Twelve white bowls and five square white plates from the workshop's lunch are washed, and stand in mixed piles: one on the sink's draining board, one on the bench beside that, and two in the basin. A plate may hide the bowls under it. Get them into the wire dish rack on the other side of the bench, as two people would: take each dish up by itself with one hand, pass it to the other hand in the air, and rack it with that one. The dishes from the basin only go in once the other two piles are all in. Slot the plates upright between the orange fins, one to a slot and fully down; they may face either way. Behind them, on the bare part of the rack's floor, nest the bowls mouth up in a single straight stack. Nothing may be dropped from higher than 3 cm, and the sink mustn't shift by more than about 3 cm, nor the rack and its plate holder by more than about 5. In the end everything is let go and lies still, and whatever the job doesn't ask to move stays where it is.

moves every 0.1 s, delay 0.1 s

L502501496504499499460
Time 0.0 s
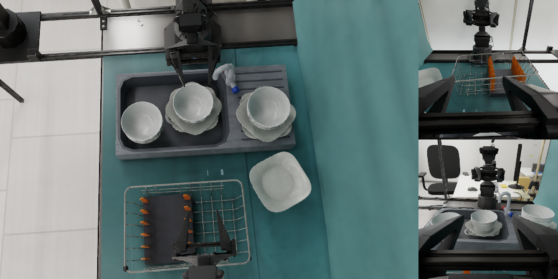C573 R496743279495493600600495505062 L492749364506500400400501494062

L504502491508499498460
L509501482517498496472
L514500474524498494491
L523502472535498491500
L528504474542498489500
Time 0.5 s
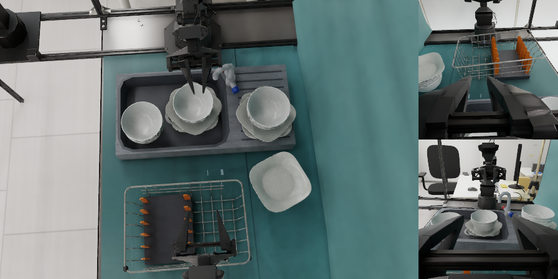C573 R496743279495493600600495505062 L494753358508525404401509494020

L537505484546498488500
L544503494548499485500
L551500508549499485500
L555497517550498487500
L549497523545496492500
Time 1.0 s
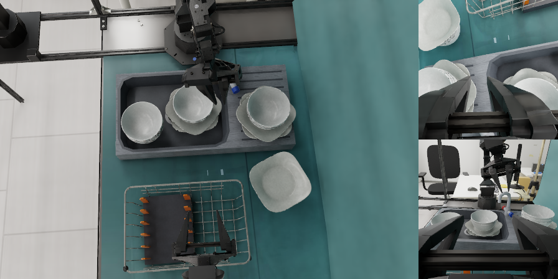C573 R496743279495493600600495505062 L510758354521581446405531509020

L543497526541495497500
L532506520529496499500
L524514515518496500500
L515514507507498500500
L511510503
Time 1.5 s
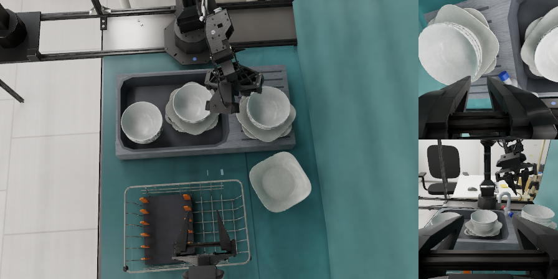C573 R496743279495493600600495505062 L525764362527596493406528520020

L507504501
L504501502
L503498503
L503497503
L503497503
L504496503
L503497503
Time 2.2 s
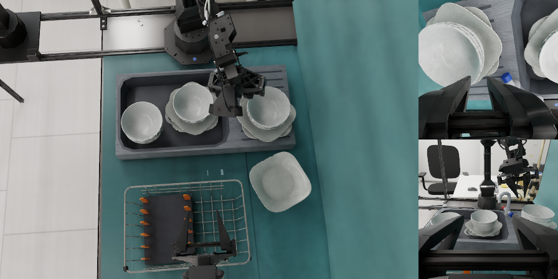C573 R496743279495493600600495505062 L526766362527596494406528520020

L501497502
L501497501
L500497501
hold
hold
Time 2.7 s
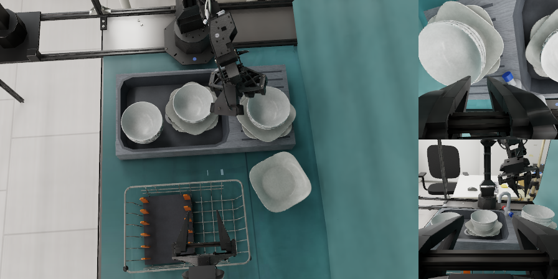C573 R496743279495493600600495505062 L527766363527596494406528520020

hold
hold
hold
L500506502501500501514
L500511505502500502514
L503523503502499501508
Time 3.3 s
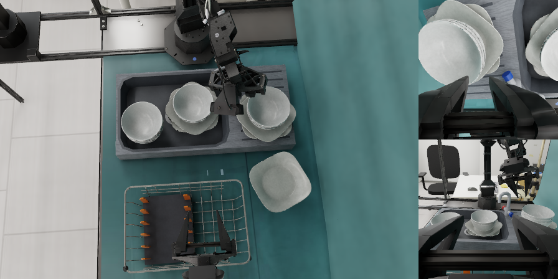C573 R496743279495493600600494505062 L527766363527596494406528520029

L507531501
L508531498
L508528498
L506520498
L504515499
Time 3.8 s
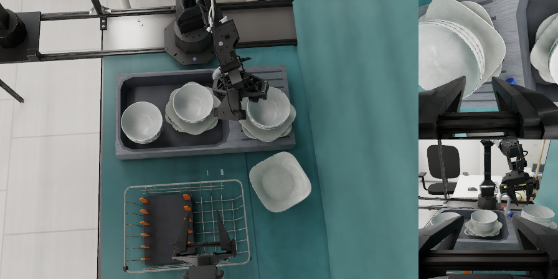C573 R496743279495493600600494505062 L529776363527596495406527520033

L502510499
L501506499
L501504499
L500505500
L501504500
L501504500
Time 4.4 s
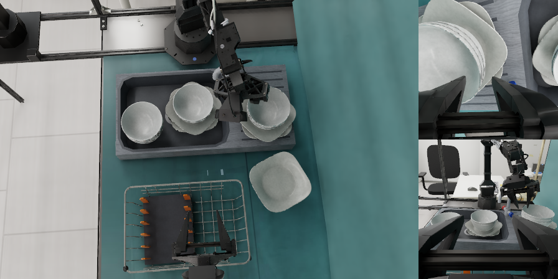C573 R496743279495493600600494505062 L530778363527596495406527520033

L500503499
hold
hold
hold
hold
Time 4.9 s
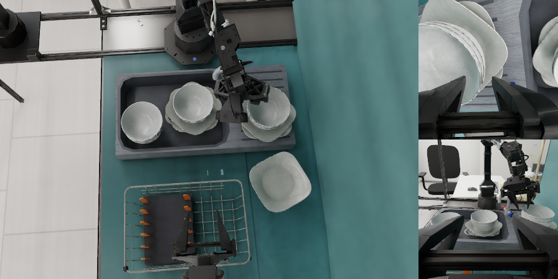C573 R496743279495493600600494505062 L530779363527596496406527520033

L500500499499500501488
L500500499499500501488
R502500504497501502481 L501500500500500500481
R503500507495501503481 L500499500500501500487
R508499517488504507489 L500500500500501500484
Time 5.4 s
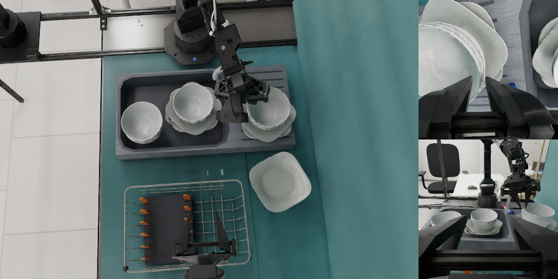C573 R497744279495495600600495505049 L530779363526596495406527519013

R513497524483506511500 L500500500500501500489
R520498531476510517500
R525499535472513522500
R526502534470516525500 L500494501
R525504530470517527500 L500488500
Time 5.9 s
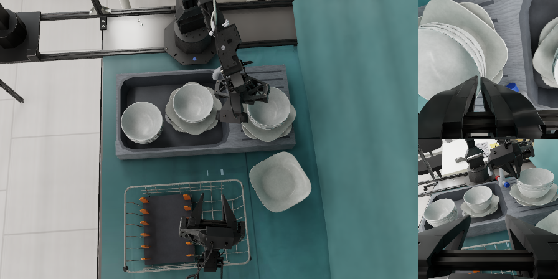C573 R504746291504529596598519490043 L530779363526596495406527520002

R519504524472517528500 L500471500
R514503520473518531500 L500454498
R508503517474518532500 L493449491497507499499
R505502516474517532500 L486450483496514498499
R505504513474517529500 L470468471496527497499
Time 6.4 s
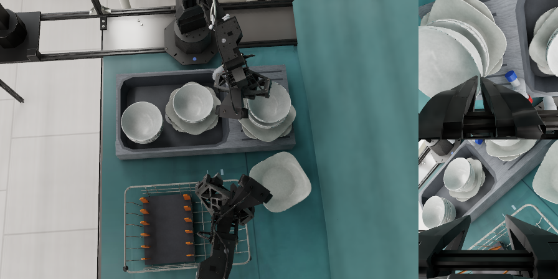C573 R511753301503571570573547450043 L529769363525597497406525524002

R507506510473517526500 L457483460495537496499
R506508508477514521500 L448499452494545496499
R505511507481512516500 L444508449493547497499
R502513507488508510500 L449514455495542498499
R500515507494504506500 L455516462496536499499
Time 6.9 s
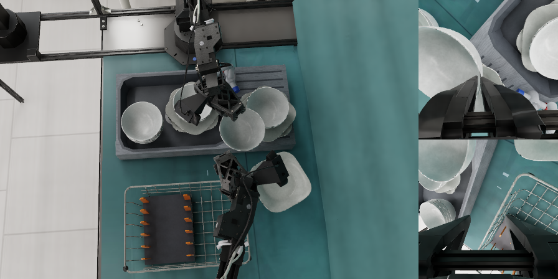C573 R513761305487591540541541419043 L510767346521595478437530572002

R499509506499502502500 L468512473497525499499
R499504505 L478507482498516500499
R499500502 L488503491499509500499
R498497500 L493499495499504500499
R498495499 L496497496
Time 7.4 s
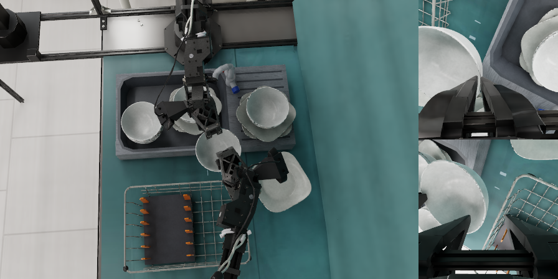C573 R514767308485592537537539416043 L500772338514595471462532587002

R498494499 L496497497
R498494499 L496496497
R498494499 L496496497
R498494499 L497496497
R498494498 L499496497
R498495499 L499497498
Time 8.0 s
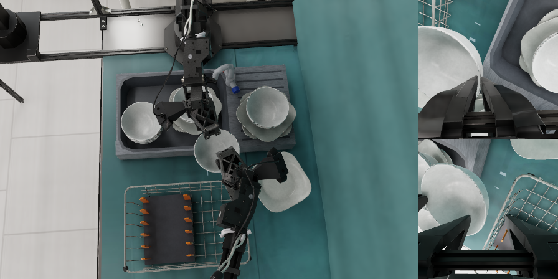C573 R513767308485592537537539416043 L499772338514595471463532587002

R499496499 L500497498
L500497498
L499498499
L500498499
hold
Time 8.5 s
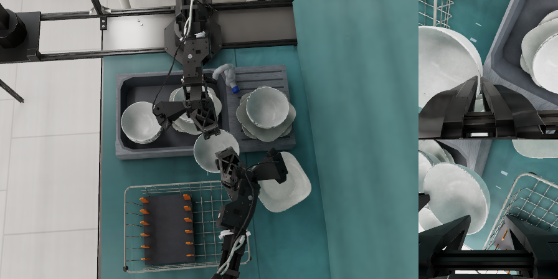C573 R513766307485592537537540416043 L499771337514595470463533587002

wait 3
R498506501
R496511503499500502500
R494517506
R493523509
R494522509
R495517507
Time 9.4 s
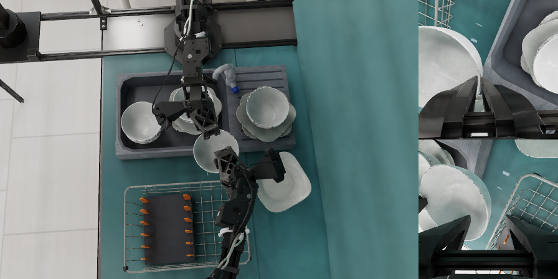C573 R512770309485591538536541416043 L499771337514594470463533587002

R497511504499500500489
R498508503499500500489
R498507501498499500483
R499507501498500500488
R499507501498500500483
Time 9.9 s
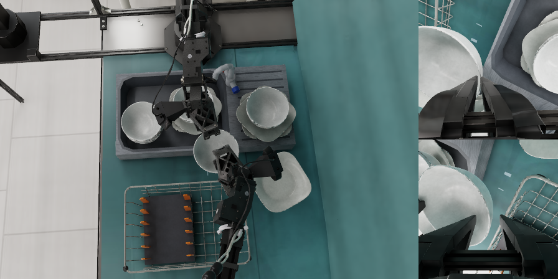C573 R511772311485591538536541416026 L499771337514594470463533587002

R499506501499499500489
R499504501499499500483
R500503501500500500488
hold
hold
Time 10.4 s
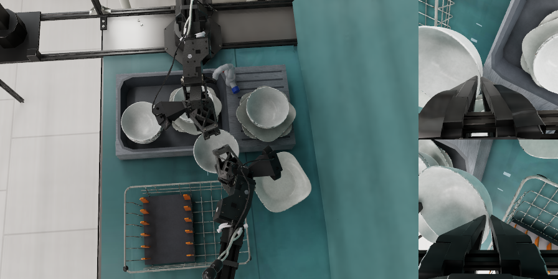C573 R511773311484592537536540416002 L499771337514594470463533587002

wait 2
L500499500500500500533
L500498501500500500533
L500494503500500500523
R500497500 L498491504500500500505
R499494495500501500499 L498482508
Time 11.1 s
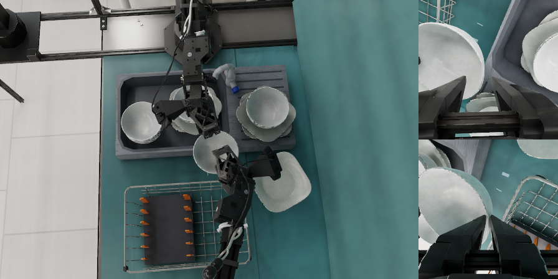C573 R511774311485592536537539416002 L499769337514594469463534587033

R499492489499502500500 L498474511501498500500
R499485473498506499499 L507477519501488501500
R499478460497510498500 L517484526502479501500
R499477442495513497500 L533498534503468501500
R498480431494515496500 L546510540503459501500
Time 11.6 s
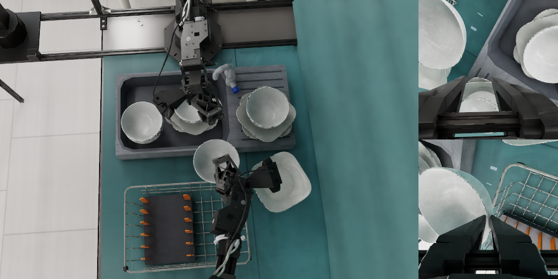C573 R510771301488594533530535411002 L502760344517594471448533579033

R498495425493516497500 L554523545504454502500
R498509425492516497500 L555530547505452503500
R499525440493513498500 L548534540505460502500
R500534456494509498500 L539536532505470502500
R501531476497505499500 L524532520504483502500
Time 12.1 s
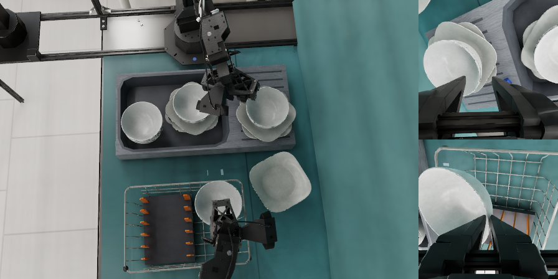C573 R509772271498597525510525404002 L523766360528595487409530529033

R501524489498503499500 L514529512504491502500
R501514497 L506522507504497501500
R501506499 L503517506504499501500
R501503500 L502513506504499501500
R501502500 L502512506504499501500
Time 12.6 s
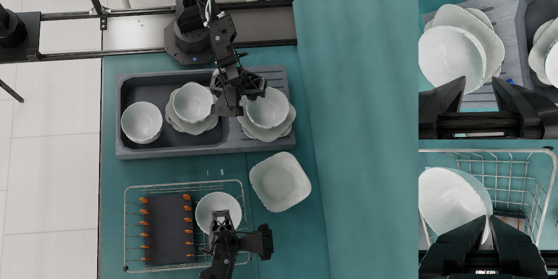C573 R508780267499597523508523403002 L528771362528595490406530519033

R501502500 L501512506505499501500
R501502500 L501512506505499501500
L501509505503499501500
L501505503
L501503501
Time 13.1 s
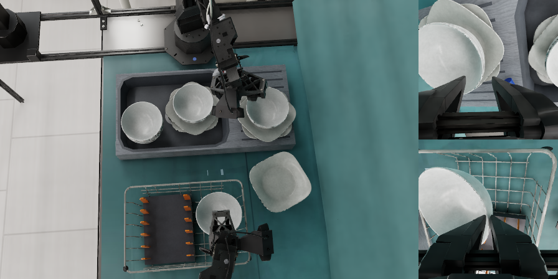C573 R509780267500597523507523403002 L528774363528596493406528519033

hold
hold
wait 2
R500506501 L499505500502500500500
R499512503 L499511501505501500500
R497528506501501500500 L501517501504501500500
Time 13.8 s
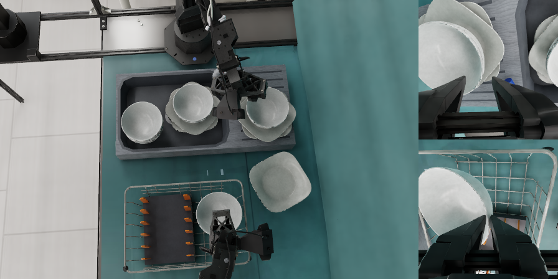C573 R509781267500597523507523403002 L528776364527596495406528519033

R495541508502502500500 L503519500
R495543507 L503514499
R496540505 L504509500
R498531503 L502504500500500499492
R499524500 L501502501500500499492
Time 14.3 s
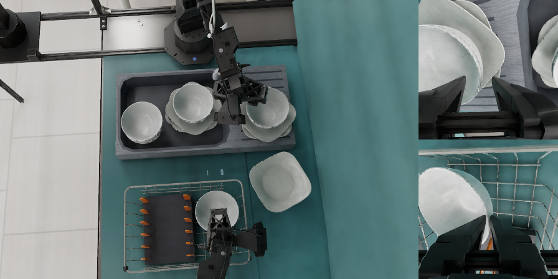C573 R507797270500597524505524403002 L530782364527596497406527521032

R499515499 L500501500500500500488
R499509499 L500500500500501500492
R500505499 L500500500500501500488
R499503499 L500500500500500500492
R499502498500500501517 L500500500500500500484
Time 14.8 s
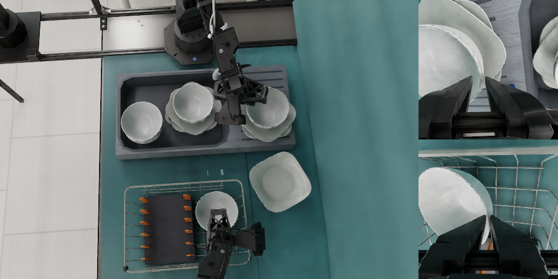C573 R507802271500597525505525403002 L530782364528596497406528520014

R499502498499500501517 L500500501500501500488
R500502498499500500512
R500502497
R500498497 L500493501
R500495496 L500485501
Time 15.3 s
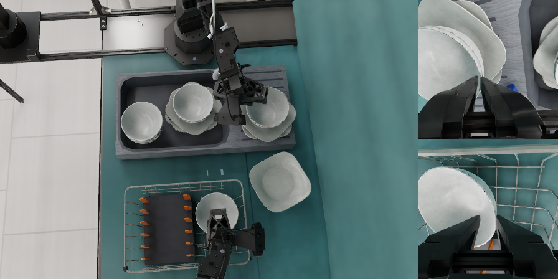C573 R507802270500597525505525403017 L530782364528596497406528521002

R500482495 L499464499
R501469495 L499445494499502499499
R502450505504500500500 L492440479497515498499
R502437514506500500500 L483445467495527498499
R502428525508500500525 L472463450494542498499
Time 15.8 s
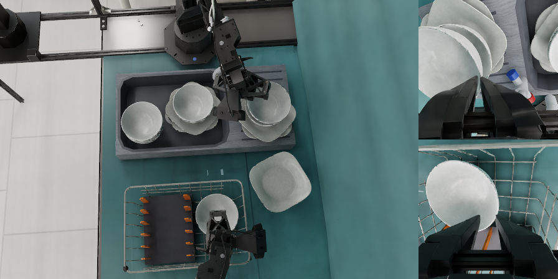C573 R506791269500597525506525403017 L529769362527596498408526531002

R502426531509500500525 L464478439493551498499
R501427534510500501514 L460490432493556499499
R501430534510500501500 L459495430493556500499
R501445532508500501500 L463496436494551501499
R501460531507500500500 L466495442494545501499
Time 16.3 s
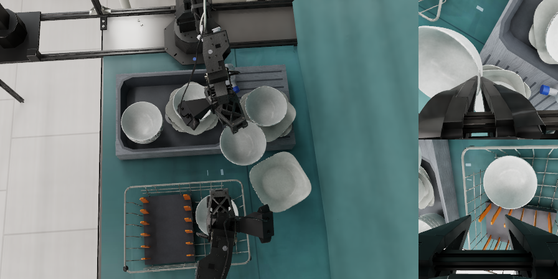C573 R507762282499593536507536407042 L514765338516596476459529587002

R500480524505500500500 L474493457494532501499
R500495518 L480491469495521502499
R499499511 L487489482496510501499
R499497507 L492489490496504501499
R499495504 L494489493496502500499
